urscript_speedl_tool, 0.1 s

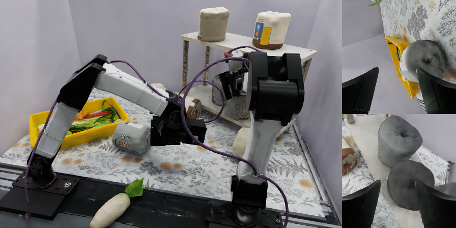R 253 403 864, -7 33 94, 94 -30 18, 66. L -61 465 706, -14 43 89, -2 90 -44, 74. Camera 597, 0 52 86, 100 0 0

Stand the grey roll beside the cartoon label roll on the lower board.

speedl(in_tool([0.010, 0.005, -0.006, -0.02, 0.05, 0.00]), a=5) # right
rq_move(68) # right
speedl(in_tool([-0.004, 0.052, 0.048, 0.00, -0.02, -0.02]), a=5) # left
rq_move(47) # left
